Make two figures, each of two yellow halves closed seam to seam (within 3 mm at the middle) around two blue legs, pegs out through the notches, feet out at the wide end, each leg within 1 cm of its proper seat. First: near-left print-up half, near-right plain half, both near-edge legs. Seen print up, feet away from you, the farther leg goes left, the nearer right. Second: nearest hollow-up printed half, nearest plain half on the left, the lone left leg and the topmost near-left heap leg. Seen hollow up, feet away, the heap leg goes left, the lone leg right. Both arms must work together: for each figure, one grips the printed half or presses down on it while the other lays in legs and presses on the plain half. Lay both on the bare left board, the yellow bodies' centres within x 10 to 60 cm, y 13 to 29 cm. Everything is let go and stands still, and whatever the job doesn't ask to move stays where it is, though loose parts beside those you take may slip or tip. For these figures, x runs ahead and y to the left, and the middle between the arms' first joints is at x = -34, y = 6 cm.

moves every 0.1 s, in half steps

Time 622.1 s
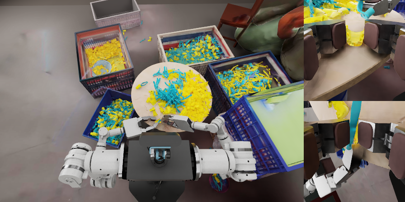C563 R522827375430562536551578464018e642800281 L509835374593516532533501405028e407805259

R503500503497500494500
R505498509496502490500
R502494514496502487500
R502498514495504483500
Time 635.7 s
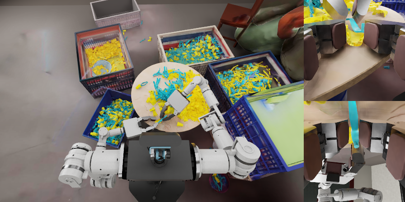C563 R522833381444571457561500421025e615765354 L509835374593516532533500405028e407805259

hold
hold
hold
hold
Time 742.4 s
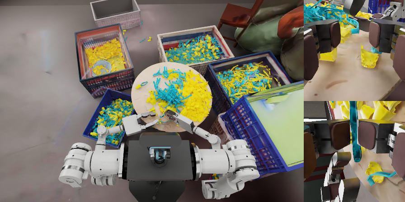C563 R529825391430537561529593476012e613800244 L509825380593509535535501406056e408805262

hold
hold
hold
hold
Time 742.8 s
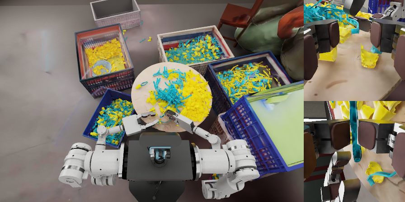C563 R529825391430537561529593476012e613800244 L509825380593509535535501406057e408805262

hold
hold
hold
hold
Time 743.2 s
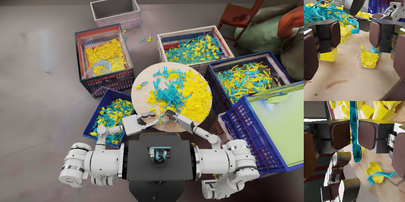C563 R529825391430537561529593476012e613800244 L509825380593509535535501406056e408805262

hold
hold
hold
hold
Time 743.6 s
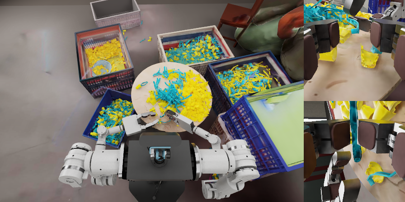C563 R529825391430537561529593476012e613800244 L509825380593509535535501406058e408805262

L511504503500498500492
L521506505501496499492
L525506507500494500495
L525506507499492501488e502496479
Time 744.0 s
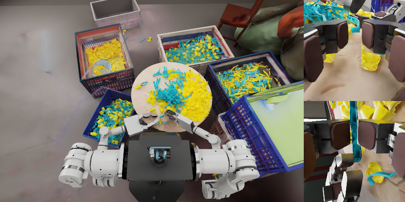C563 R529825391430537561529593476012e613800244 L512827382592509538538501408035e411805260

L524504505500494500505e491498484
L520506501
L515502505
L514502504
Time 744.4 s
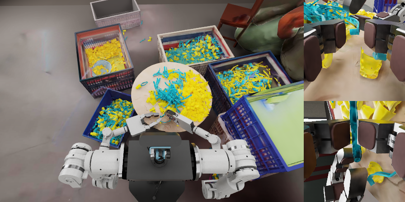C563 R529825391430537561529593476012e613800244 L516827382591509540540500408037e411805259

L512502505e480502502
L514500506e474502504
L514504504
L515500505
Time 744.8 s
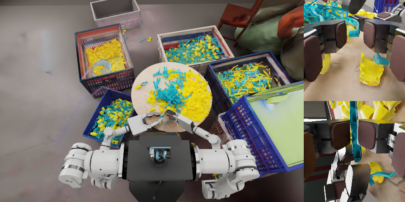C563 R529825391430537561529593476012e613800244 L519828383591509540540501408035e409805260

L508500503
Le489500499
Le487500498
hold
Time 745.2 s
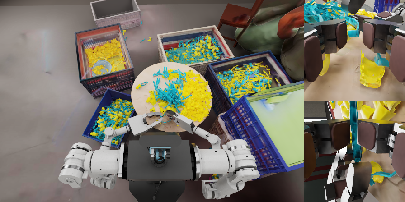C563 R529825391430537561529593476012e613800244 L520828383591509540540501408036e408805260

L499500501499498501505
hold
hold
hold
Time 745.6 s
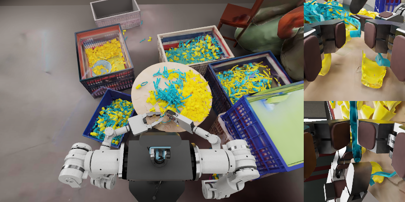C563 R529825391430537561529593476012e613800244 L519828384591509540540501409039e408805260

hold
hold
hold
hold
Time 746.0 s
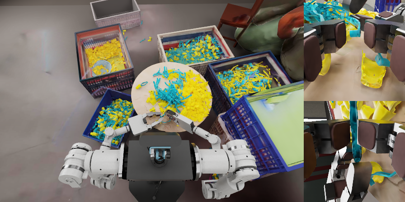C563 R529825391430537561529593476012e613800244 L520828384591510540540501409036e408805260

hold
hold
hold
hold
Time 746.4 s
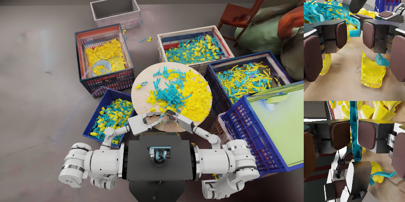C563 R529825391430537561529593476012e613800244 L520828384591510540540500409034e408805260

hold
hold
hold
hold
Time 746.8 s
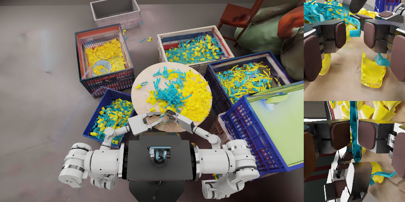C563 R529825391430537561529593476012e613800244 L520828384591510540540500409038e408805260

hold
hold
hold
hold
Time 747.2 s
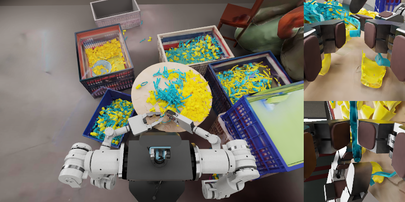C563 R529825391430537561529593476012e613800244 L520828384591510540540500409039e408805260

hold
hold
hold
hold
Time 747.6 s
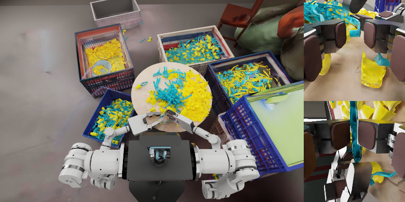C563 R529825391430537561529593476012e613800244 L520828384591510540540500409036e408805260

hold
hold
hold
hold
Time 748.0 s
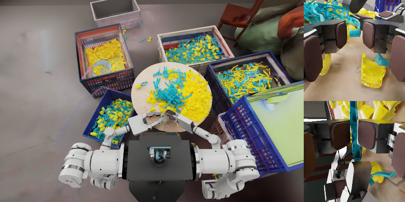C563 R529825391430537561529593476012e613800244 L520828384591510540540500409036e408805260

hold
hold
hold
hold
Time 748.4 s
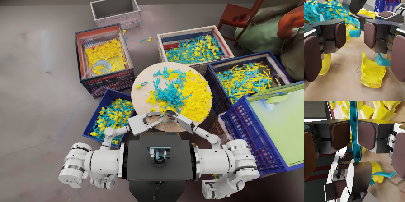C563 R529825391430537561529593476012e613800244 L520828384591510540540500409038e408805260

hold
hold
hold
hold
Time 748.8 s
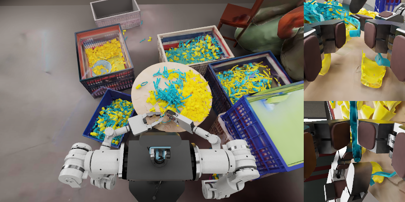C563 R529825391430537561529593476012e613800244 L520828384591510540540500409037e408805260

hold
hold
hold
hold
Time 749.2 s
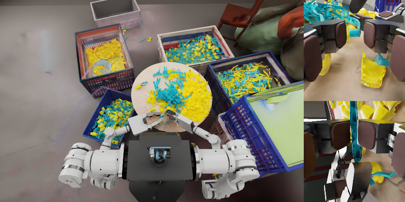C563 R529825391430537561529593476012e613800244 L520828384591510540540500409036e408805260

hold
hold
hold
hold
